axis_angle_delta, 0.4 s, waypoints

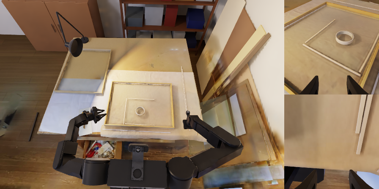R 390 -376 68, -1 4 -100, 6 -100 -4, 38. L 448 282 186, 51 -79 -35, -84 -54 0, 33. Camera -96 -19 1330, 53 1 -85, 3 -100 1

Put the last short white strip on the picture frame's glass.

right position: -0.9 -8.6 0.0; rotation: -0.12 0.01 -0.99 20.1; gripper: 4.0
left rotation: -0.81 -0.31 -0.50 0.1; gripper: 3.5
